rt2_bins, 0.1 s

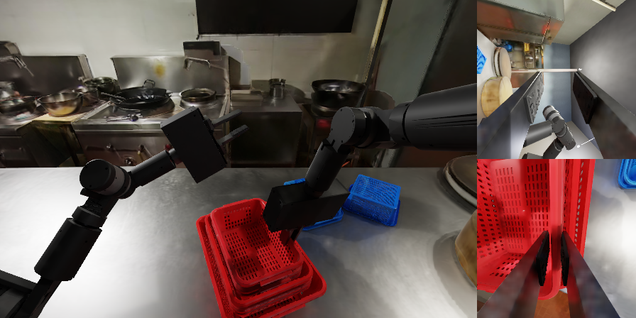R 501 -101 151, 11 19 -98, 39 -91 -13, 11. L 640 14 382, 38 -86 35, -5 36 93, 35. Base. Camera 134 -3 580, 86 3 -51, 3 -100 -1

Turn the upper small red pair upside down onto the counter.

0 128 128 128 128 128 128 255 128 128 128 128 128 128 154 128 128 128
